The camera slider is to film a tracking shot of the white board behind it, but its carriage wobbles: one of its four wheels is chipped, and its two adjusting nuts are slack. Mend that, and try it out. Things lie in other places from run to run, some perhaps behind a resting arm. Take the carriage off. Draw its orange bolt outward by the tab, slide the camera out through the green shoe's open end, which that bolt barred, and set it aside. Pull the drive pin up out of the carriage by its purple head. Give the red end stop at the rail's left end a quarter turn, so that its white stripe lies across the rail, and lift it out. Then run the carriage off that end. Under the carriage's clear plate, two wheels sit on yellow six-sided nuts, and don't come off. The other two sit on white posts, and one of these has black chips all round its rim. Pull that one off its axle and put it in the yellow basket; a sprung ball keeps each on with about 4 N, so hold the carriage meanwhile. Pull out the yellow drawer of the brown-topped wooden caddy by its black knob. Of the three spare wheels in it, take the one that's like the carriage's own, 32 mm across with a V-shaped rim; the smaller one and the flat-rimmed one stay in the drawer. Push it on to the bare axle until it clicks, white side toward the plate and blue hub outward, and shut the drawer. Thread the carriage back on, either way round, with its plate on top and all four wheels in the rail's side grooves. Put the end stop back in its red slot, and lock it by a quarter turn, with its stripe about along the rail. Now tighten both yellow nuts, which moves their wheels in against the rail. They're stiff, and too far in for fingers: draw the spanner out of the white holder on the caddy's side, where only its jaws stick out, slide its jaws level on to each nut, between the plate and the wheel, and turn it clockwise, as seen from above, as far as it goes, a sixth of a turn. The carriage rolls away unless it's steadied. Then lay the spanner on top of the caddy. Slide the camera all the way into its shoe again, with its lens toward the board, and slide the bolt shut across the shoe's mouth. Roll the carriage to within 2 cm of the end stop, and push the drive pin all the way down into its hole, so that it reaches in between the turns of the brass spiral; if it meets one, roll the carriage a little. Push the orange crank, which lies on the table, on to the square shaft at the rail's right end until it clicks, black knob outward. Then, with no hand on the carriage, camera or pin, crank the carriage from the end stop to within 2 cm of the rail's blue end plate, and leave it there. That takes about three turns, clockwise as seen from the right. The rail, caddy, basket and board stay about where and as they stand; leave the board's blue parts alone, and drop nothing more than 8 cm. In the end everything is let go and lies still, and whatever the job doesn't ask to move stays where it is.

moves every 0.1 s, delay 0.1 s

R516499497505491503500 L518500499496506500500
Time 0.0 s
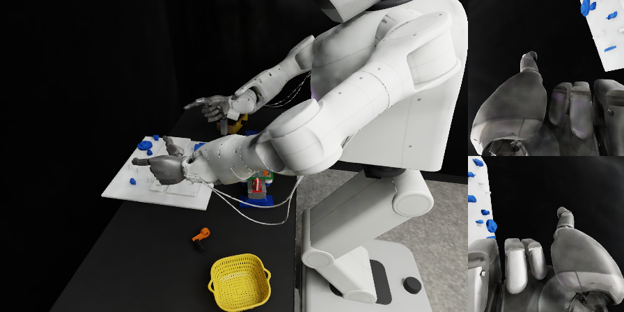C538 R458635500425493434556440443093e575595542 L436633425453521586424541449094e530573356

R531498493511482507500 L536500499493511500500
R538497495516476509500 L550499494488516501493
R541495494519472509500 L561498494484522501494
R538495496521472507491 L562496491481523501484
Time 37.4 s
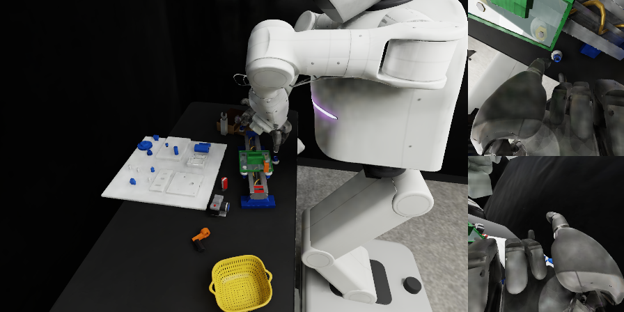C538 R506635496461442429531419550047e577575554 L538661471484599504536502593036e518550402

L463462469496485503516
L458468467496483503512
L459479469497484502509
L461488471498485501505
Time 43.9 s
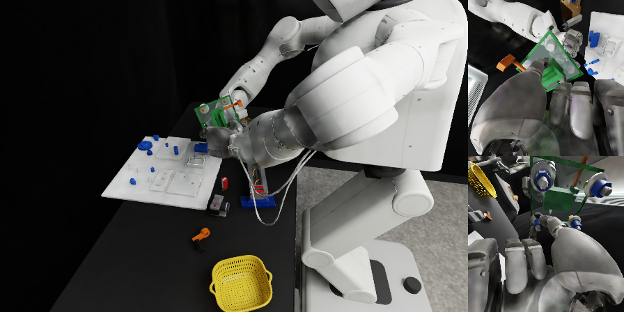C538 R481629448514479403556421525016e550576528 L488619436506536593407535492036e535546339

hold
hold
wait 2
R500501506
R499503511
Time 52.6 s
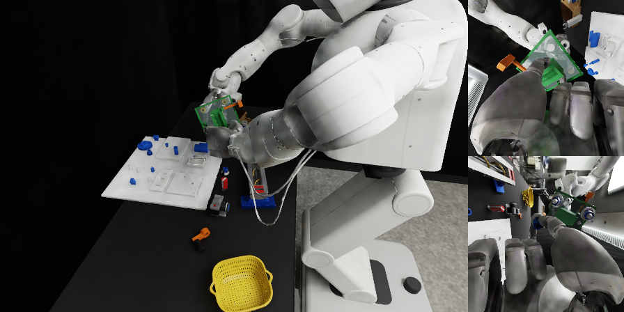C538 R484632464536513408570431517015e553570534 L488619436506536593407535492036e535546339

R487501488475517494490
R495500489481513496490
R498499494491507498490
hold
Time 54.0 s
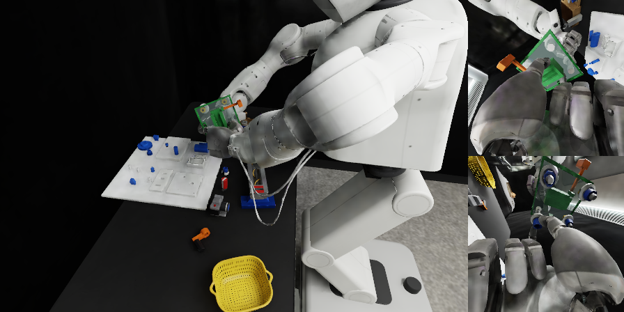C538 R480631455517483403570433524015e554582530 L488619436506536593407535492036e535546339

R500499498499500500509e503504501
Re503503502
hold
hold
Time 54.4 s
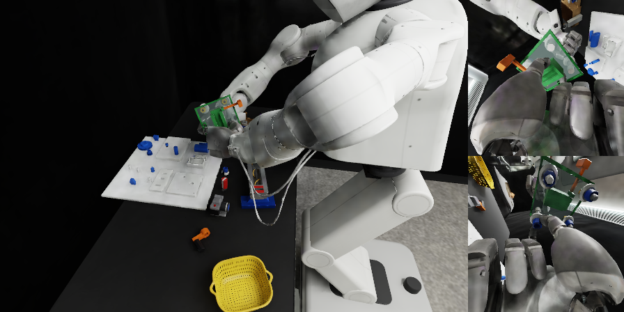C538 R480630454517482403570433525020e554583530 L488619436506536593407535492036e535546339

hold
R500498494
R501497488500500499500
R502497486
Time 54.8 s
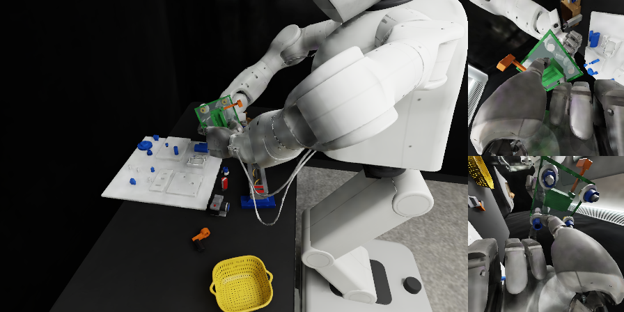C538 R480630452517481403570433525020e554583530 L488619436506536593407535492036e535546339

R502497486501499499500
R501497488
R501498491
R501499496
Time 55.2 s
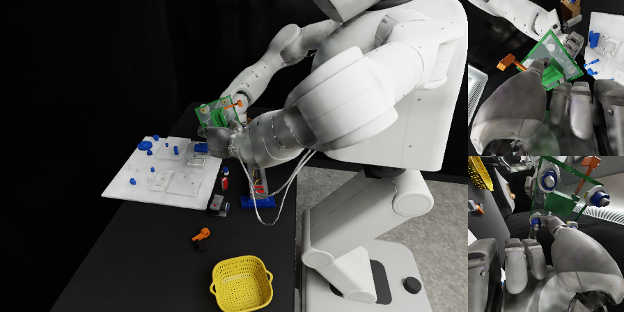C538 R480629447517482403569432525020e553582529 L488619436506536593407535492036e535546339

hold
R500502507500500500513
R499505516500500500513
R498508525500500500513
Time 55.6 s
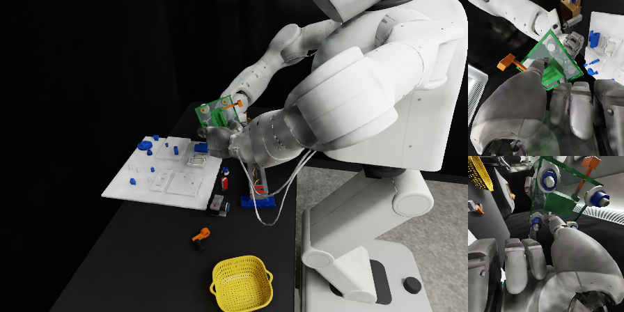C538 R480629449517482403569432525028e554582529 L489619436506536593407535492036e535546339

R498509529500500500508
R499506518
R500502504
hold
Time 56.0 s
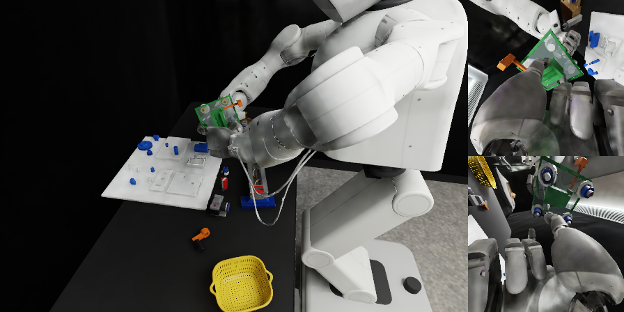C538 R479632458517482403569432525037e555582531 L489619436506536593407535492036e536546339

hold
R504506517511497499500 L501500489494508506490
R508512534523494499500 L502501479489515511490
R517515546531493501500 L504505471485519514490
R527518549536492501500 L509508468483523517490
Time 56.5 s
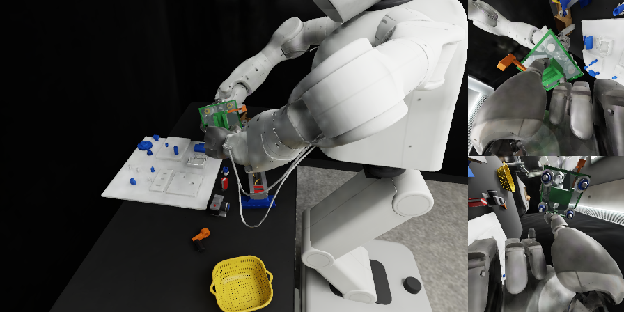C538 R483636467523505403567427512037e557576537 L490620431516548586403524505036e537542337

R533519551537493502500 L511511467483524518490
R538520550537493504500 L513513467483524518490
R542521549535493505488 L514515469484524518490
R544520547532494507488 L514517470484525518490
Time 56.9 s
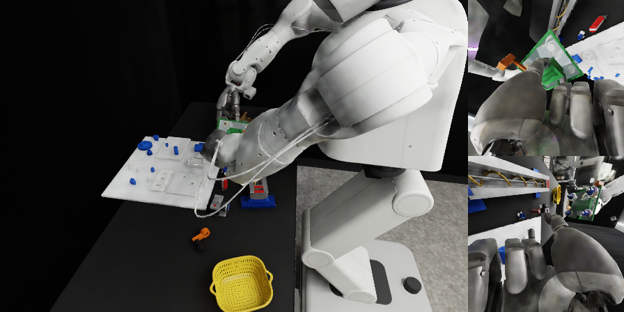C538 R502647491534562429571434476033e568559551 L497626415528577558410501543036e541537335

R545521545529495509485 L514519472484525518490e505498496
R545521544527495510490 L514520474485525518490e504499497
R547522543523496513489 L516522474486526517490
R547523541520497516493 L515523477486527516490
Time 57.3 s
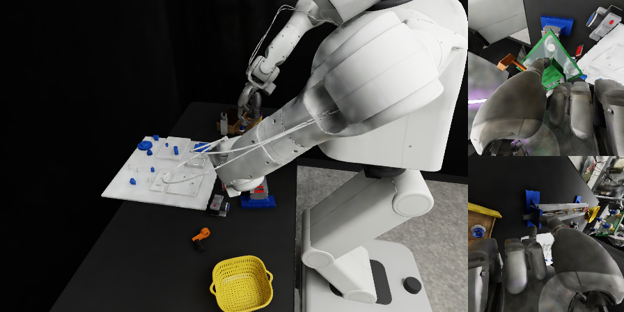C538 R520655508528587460581457461013e582554559 L503634404522593530431493572036e541535335

R545526537515499518493 L514526480486527516490
R542527533511500519495 L514528483486527516490
R530525522508501517500 L513531489487527515490
R518522513504501515500 L511533495488527513490
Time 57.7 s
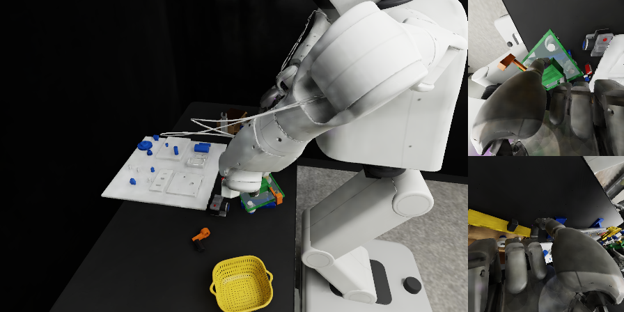C538 R539668523499599483590493456000e602559564 L509648395502600500474501596036e536534340

R510512506502500508500e507510500 L508529503491521509490
R504503501e507505500 L504525508494514506490
L502514505497507503490e486502520
L501504501e494498510
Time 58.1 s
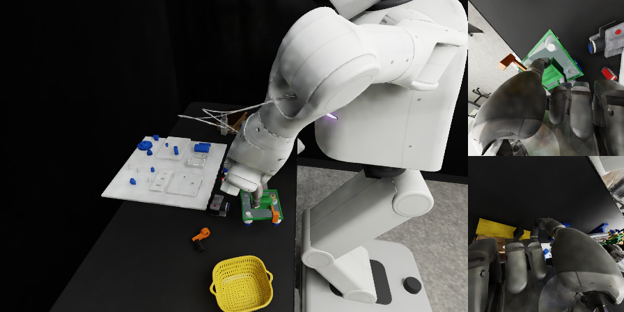C538 R542671525492598484590500456000e605562564 L512658396491599491496509599036e529536348

hold
hold
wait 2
R498513502 L501499505
R497526503 L502499510499500500490
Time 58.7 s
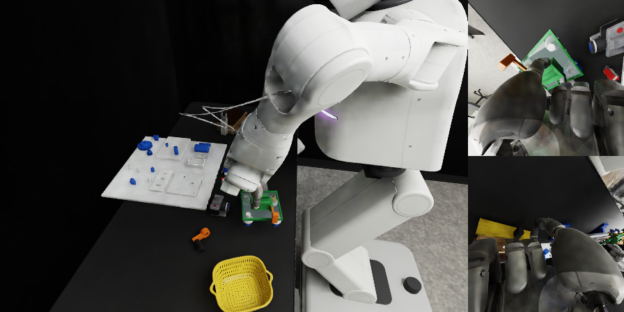C538 R542673526492598485590501456000e602562564 L512658397491599491496509600036e527536351

R490519505 L500500511
R482508508 L499500511
R476503511 L500500510e492496515
R475501512 L500500511e492495517
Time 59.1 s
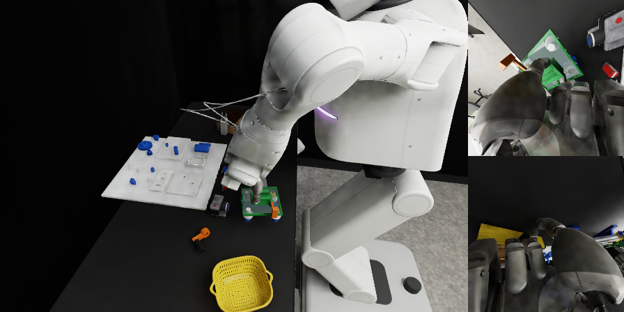C538 R535678529492599485590500456000e592564562 L512658402491599490496510599036e525535354

R474500512 L499500519
R474500511 L499500525
R481500508 L499500528
R486500506 L499500530
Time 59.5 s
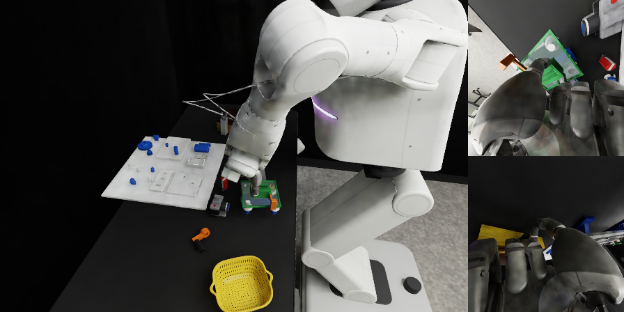C538 R525678534492599485590500456000e588564561 L512658410491599490497510599036e523535360

R489500505 L499500525
R491500504 L499501519
R495500502 L499501522
L499500527
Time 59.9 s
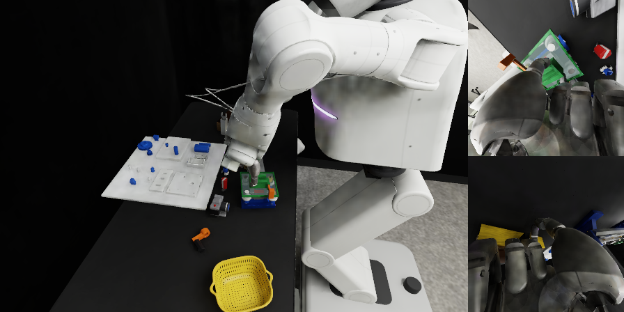C538 R521678536492599485590500456000e587564561 L512658422491599490497510599036e520537368

R503491498 L498500534
R507481495 L498501540
R491469495 L499501542
R474460495 L499501542
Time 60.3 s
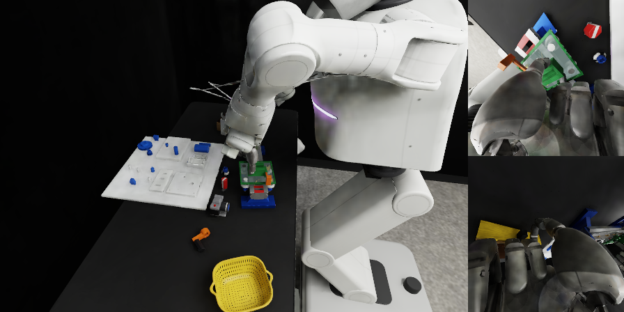C538 R521673535493599485590500456000e589562562 L511658436491599490496510599036e517539376

R461459494498501502514 L499501535
R453462494497501502507 L500500530
R455470494498500501518 L500500516
R460477494498499501517 L500500504
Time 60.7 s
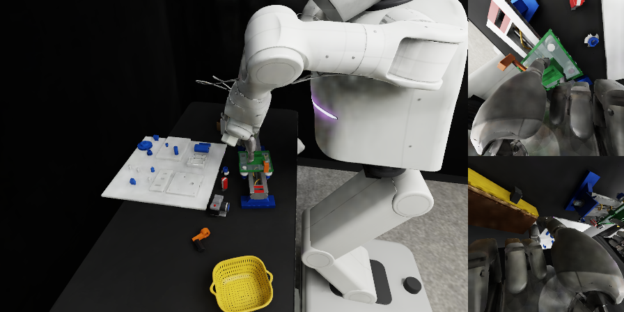C538 R505657532491598482589500455010e587556561 L511658450491599490497510599036e516542385

R466485494497499501528
R469490495497500501522
R476500496498499501517
R483508497498499501509
